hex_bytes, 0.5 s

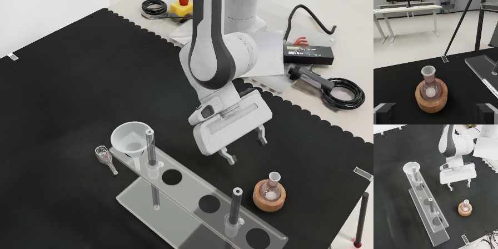R 144 693 575, 48 62 -62, -82 5 -57, 78. Camera 813, 0 72 69, 100 0 0

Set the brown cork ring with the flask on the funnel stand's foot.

5D87A5AE184897D741000
